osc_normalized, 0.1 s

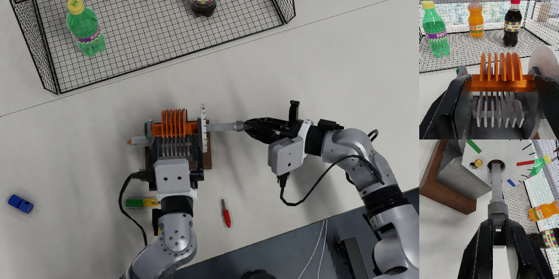R 360 -98 113, 47 82 -32, 65 -7 76, 10. L 347 36 140, 98 -10 -17, -10 -99 0, 55. Camera 87 22 917, 31 -5 -95, -17 -99 0

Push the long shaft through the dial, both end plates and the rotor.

[0.001, 0.013, 0.002, 0.000, 0.000, 0.000, 1.00, -0.014, 0.000, 0.001, 0.000, 0.000, 0.000, -0.35]
